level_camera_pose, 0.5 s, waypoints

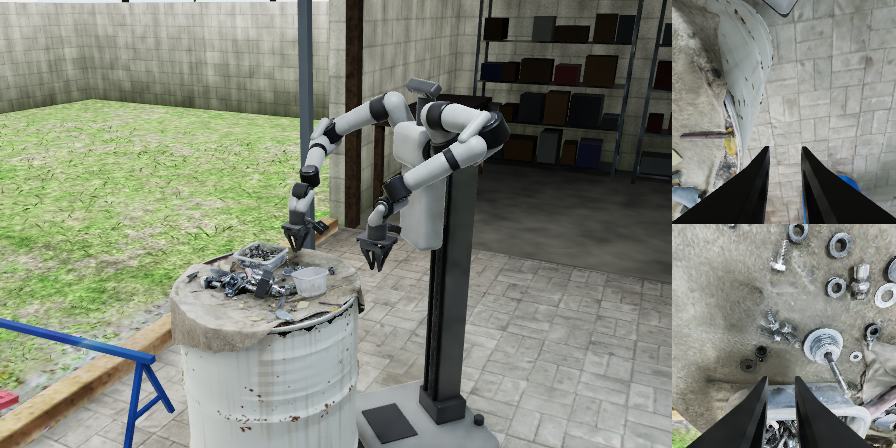R -129 746 1811, -4 100 -1, -47 -2 -88, 18. L 115 692 1541, 0 100 -1, 83 -1 -56, 21. Camera 823, 0 34 94, 100 0 0
R468686703496600499453498412018 L529673635500600499583499444021

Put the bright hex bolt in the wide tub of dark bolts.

R483695695499600500437500423025 L529673635500600499582499443021
